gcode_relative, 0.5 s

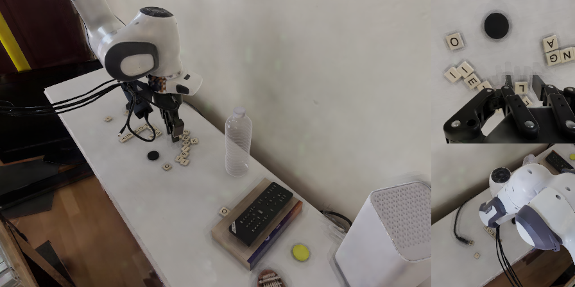R 519 -76 23, -2 1 -100, 32 95 0, 36. Camera 177 -588 575, 51 50 -70, 69 -73 -3

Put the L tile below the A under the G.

G91 G1 X0.1 Y-0.2 Z-4.2 A0.0 B0.0 C0.0 S35.5
